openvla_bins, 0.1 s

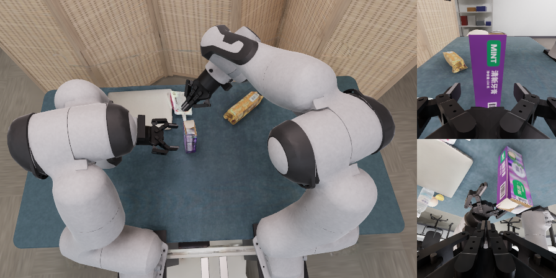R -79 -116 959, -65 62 44, 59 78 -22, 1. L -125 -8 1058, 95 5 32, 9 91 -39, 85. Camera 1078, -1 -40 -92

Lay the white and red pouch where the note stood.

126 124 136 132 124 114 0 128 128 128 128 128 128 255
